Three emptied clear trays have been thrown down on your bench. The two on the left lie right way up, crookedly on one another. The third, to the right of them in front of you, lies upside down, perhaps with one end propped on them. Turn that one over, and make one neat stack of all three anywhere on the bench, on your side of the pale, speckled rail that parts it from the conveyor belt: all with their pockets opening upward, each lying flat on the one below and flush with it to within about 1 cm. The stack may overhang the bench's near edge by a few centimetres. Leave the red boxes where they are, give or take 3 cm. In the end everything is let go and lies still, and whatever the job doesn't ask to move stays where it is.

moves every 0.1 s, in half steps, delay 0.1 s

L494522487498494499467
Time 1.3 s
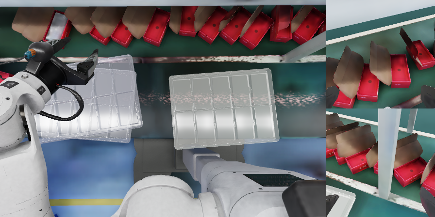C585 R647631277468557576593502537082e631634170 L449630303533559574592498460083e441615179

L487544476497488501467
L481572459496482501481
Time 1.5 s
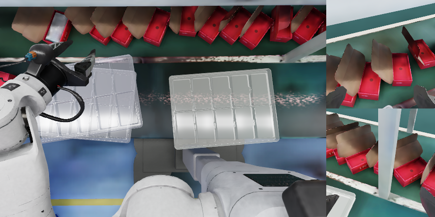C585 R647631277468557576593502537082e631634170 L447634301529559575593499465053e443616176

L478588449494480500500e546500438
L473606439489476500500e554496435
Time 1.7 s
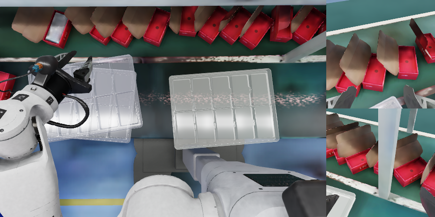C585 R647631277468557576593502537082e631634170 L444642297523560577596499472050e448617170

L472618432487474500500
L472616432492472499500
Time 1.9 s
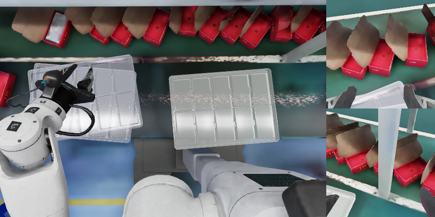C585 R647631277468557576593502537082e631634170 L441654290516563576598499481050e454617164

L472616432492470499500
L474616433490472498500
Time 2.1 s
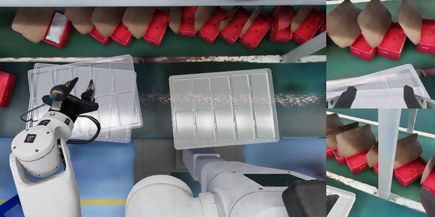C585 R647631277468557576593502537082e631634170 L438665284507565576600499491050e461619160

L471614434490472498500
L473602439492474499500
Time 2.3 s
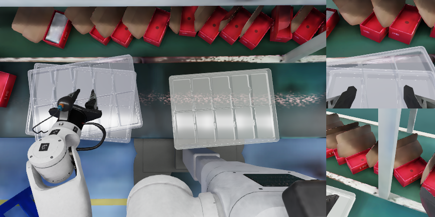C585 R647631277468557576593502537082e631634170 L434677277499568574600500501050e466620157

L479592446494478500500
L483570460494484500500
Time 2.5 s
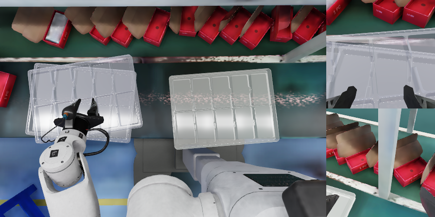C585 R647631277468557576593502537082e631634170 L432686272493569572600500509050e470621155

L488552470496486499500
L493524489500492500500
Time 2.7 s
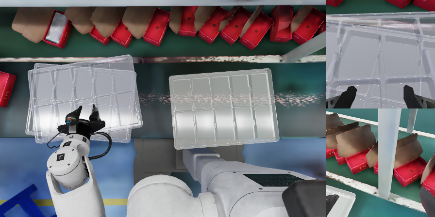C585 R647631277468557576593502537082e631634170 L430691268490570570599500514050e473622155

L499510496
hold
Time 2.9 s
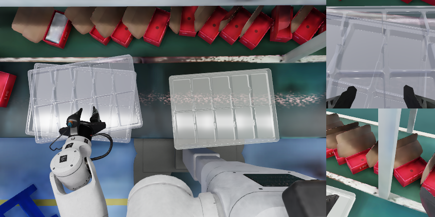C585 R647631277468557576593502537082e631634170 L430693268489571570599500515050e474623155

hold
hold
R494516500499492497500 L505520517494500500486
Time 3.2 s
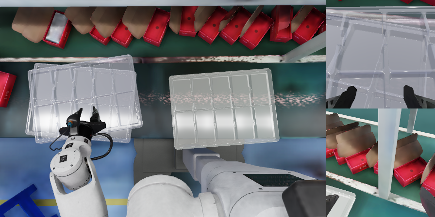C585 R647631277468557576593502537082e631634170 L430693268489571570599500515050e473623155

R485534499496484494500 L510540531488502498486
R477556498493474491500e521464478 L513544541490504498492
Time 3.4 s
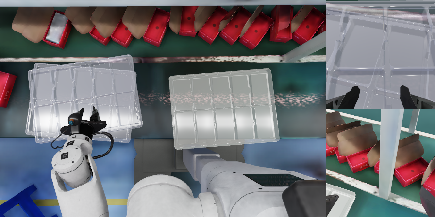C585 R645634277466559573591500542082e632633169 L431697270490574566599500515037e471625158

R473568499493466489500e530452475 L508548537492502499500
R469588493488462487500 L506548525
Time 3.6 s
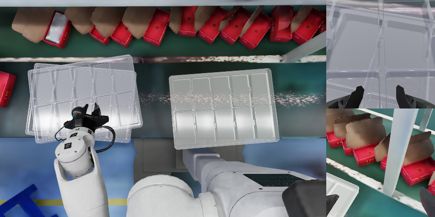C585 R643640277460562568584496553082e634629168 L432702273490576564599500515036e469628161

R463596495488458487500 L502542518
R461598496488454487500e557448512 L501524509
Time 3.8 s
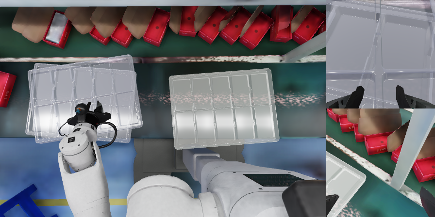C585 R639650277454567559575494566082e639625168 L432707275491576564599500515036e468630164

R462598494488454485500e565440520 L501506504
R461602490485454484500 L499498504500500500464
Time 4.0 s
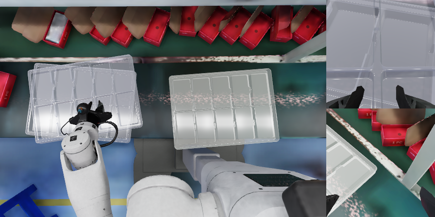C585 R635659277449571548562492578082e645620170 L432708275491576564599500515036e468631164

R460602492487454484500 L499500502500500500464
R462598494488452485500 L499500502500500500480
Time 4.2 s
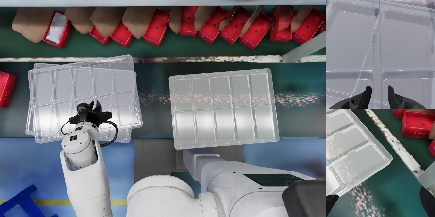C585 R631670276446577535547492588082e651617175 L432708275491576564599500515005e468631164

R462596494488454485500e564454577
R465594498488456485500e561450588
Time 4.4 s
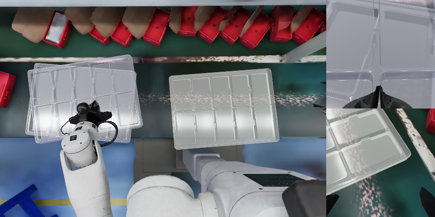C585 R627680276446581524531493595082e657613183 L432708276491576564599500515005e468631164

R466596489487454484500
R472580494490462486500
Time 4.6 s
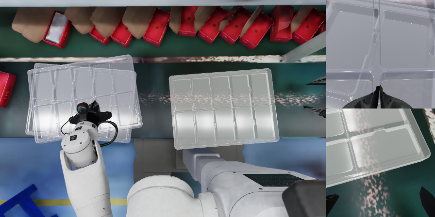C585 R623690275447584511514496599082e662608193 L432708276491576564599500515005e468631165

R479568494492468486500
R484552496495474492500
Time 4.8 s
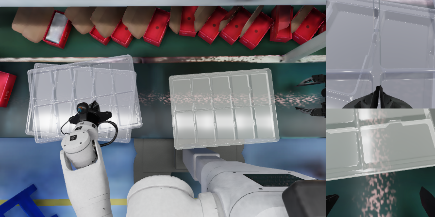C585 R620697275450587503502498600082e665605202 L432708276491576564599500515005e468631165

R489536500496480492500
R490516505499492497500
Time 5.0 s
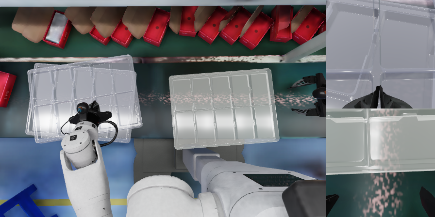C585 R620701274453588497494500600082e665607206 L432708276491576564599500515005e468631165

R493502506
hold
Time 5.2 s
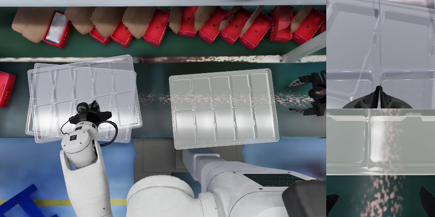C585 R619701275453588497494500600082e664608207 L432708276491576564599500515005e468631165

hold
hold
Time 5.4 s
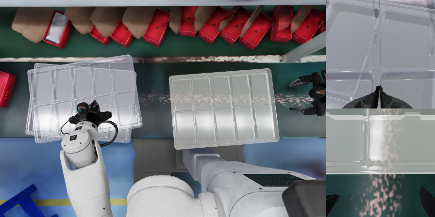C585 R619702275453588497494500600082e664609207 L432708276491576564599500515005e468631165

hold
R496524499 L497492497500504500496
R492548497 L494486493500508500496
R482554496 L487490489499510502496
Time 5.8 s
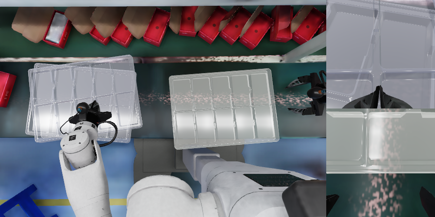C585 R619706274453588497494500600082e663613207 L432707275493577564599499512005e467630164

R478548501 L485496488499512502496
R468528501 L482500485499514502496
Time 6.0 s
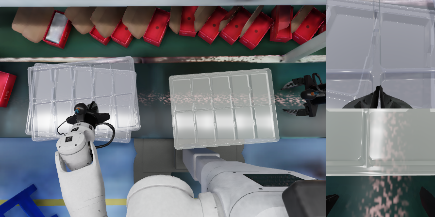C585 R616712274453588497494500600082e661617207 L431706274496577564600499508005e464628164

R461510501 L482500485499516502496
R453500495 L482502485499514502496
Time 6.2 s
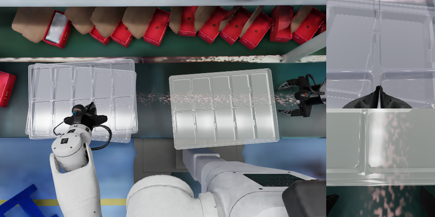C585 R613713274453588497494500600082e660620207 L430706273499576565600499502005e462626164

R447498489502502501500 L482500485499514502496
R439498480500504500500 L482500485499514502496
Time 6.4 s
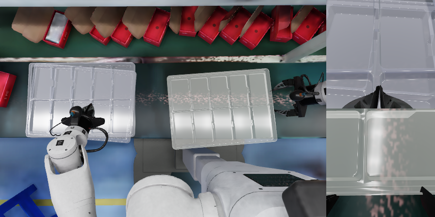C585 R608713274453588498495500600082e659621206 L428706272503576565600499497005e460624164

R435500474500504500500 L480502484499514502496
R432500475499504502500 L487508489499510502496
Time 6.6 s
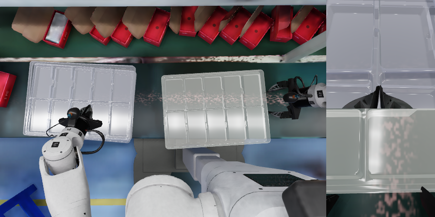C585 R602713272454589499497500600082e658622205 L427706271506576565600499492005e458623165

R433500473499504502500 L492514493
R434498476501504503500 L499510497
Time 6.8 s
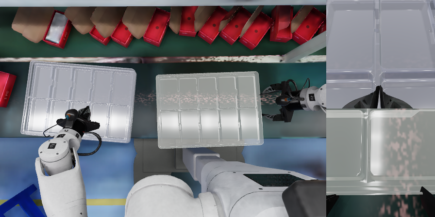C585 R595713269454589500499500600082e657623203 L426708270506577564600500490005e457622165

R434498476499504502500
R442500479e480526484
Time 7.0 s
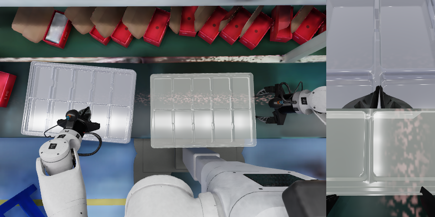C585 R589713267454589500501500600082e656626202 L426708270506577564600500490005e457622166

R447498483501504503500e480524484
R468498488
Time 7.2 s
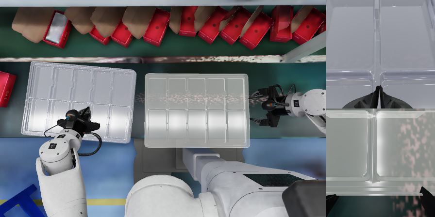C585 R584713265453588501503500600082e654628201 L426708270506577564600500490005e457622166

R489500494
hold
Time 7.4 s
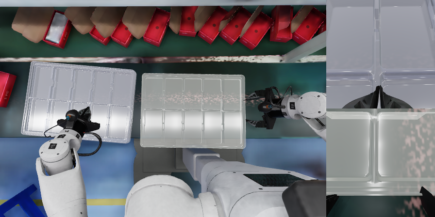C585 R582713265453588501503500600082e653628200 L426708270506577564600500490005e457622166

hold
L500498500500500500526
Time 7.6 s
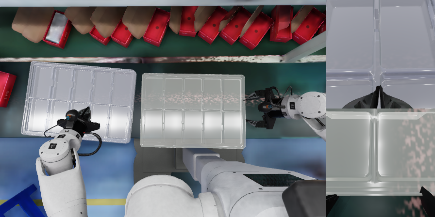C585 R582713265453588501503500600082e653628200 L426708270506577564599500490005e457622166

L500500500500500500526
L500500500500500500518
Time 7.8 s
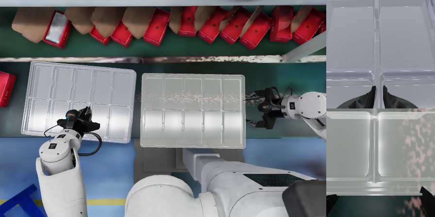C585 R582713265453588502503500600082e653628200 L426708270506577564599500490027e457622166

hold
hold
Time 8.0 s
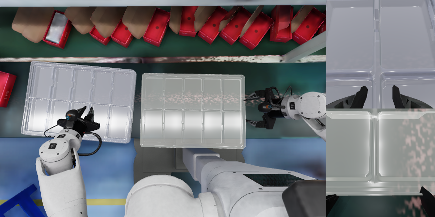C585 R582713265453588502503500600082e653628200 L426708270506576564599500490029e457622166

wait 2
R520488499 L503478486
R540478500 L505458474
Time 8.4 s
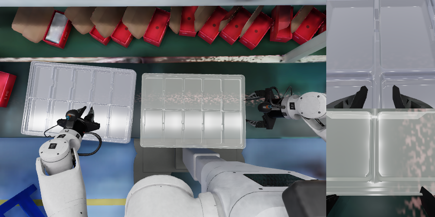C585 R583712264452588501503500600082e654627200 L426706270506576564599501490029e457621164

R563464504 L518454457501504504518
R570454502 L527456448502508511518
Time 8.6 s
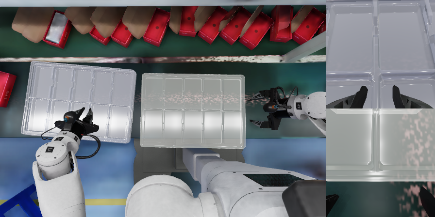C585 R589708264452588501503500600082e657622199 L427701266506576565599502488038e459618160

R583440501 L547476441508516524510
R592430500 L561494439512522536500
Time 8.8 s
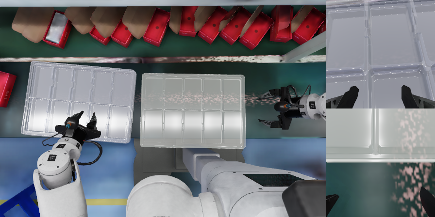C585 R596702264451587501503500600082e661613198 L431697262503573568598513482047e464614155

R587434500 L573506433510524536500
R576442496e497480456 L575504436512526536500
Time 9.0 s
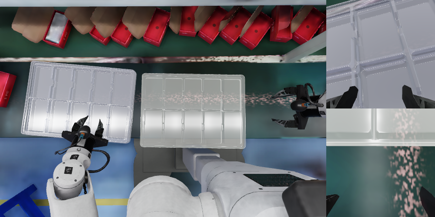C585 R606695264452588501503500600082e663607195 L438697256499570572592528474048e470609150

R558456500 L573504435512526536500e598480459
R544466503 L573504435510524536500e610488468
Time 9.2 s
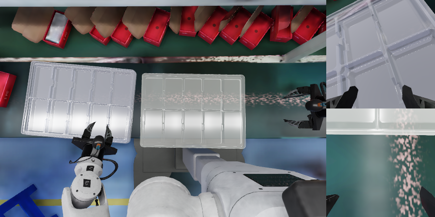C585 R611690264452588501502500600082e663605191 L446697250498566575583543465048e479607146

R525482503 L568500442515520535500
R509494503 L570500443515524535500
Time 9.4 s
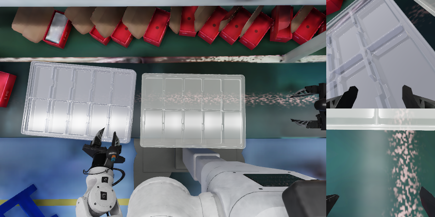C585 R614688264453588502503500600082e662606190 L453696246495560580572557461048e488605143

L570504438512524536500e601490492
L568506437512522536500e610498502
